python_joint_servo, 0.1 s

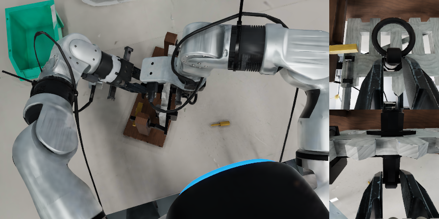R joints -110 -37 91 8 99 76 6, 278 -55 105, 6 3 -100, 90 -43 4, 18. L joints -100 33 -129 48 95 29 76, 313 19 105, -28 -64 -72, 91 -42 2, 18. Camera 91 48 675, 27 -8 -96, -30 -95 0
right.servo_j([-1.923, -0.653, 1.582, 0.135, 1.719, 1.325, 0.112])
right.gripper.move(0.018)
left.servo_j([-1.752, 0.584, -2.258, 0.840, 1.656, 0.504, 1.322])
left.gripper.move(0.018)

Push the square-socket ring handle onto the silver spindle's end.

right.servo_j([-1.925, -0.650, 1.583, 0.138, 1.723, 1.324, 0.111])
right.gripper.move(0.032)
left.servo_j([-1.749, 0.580, -2.259, 0.839, 1.656, 0.501, 1.321])
left.gripper.move(0.000)
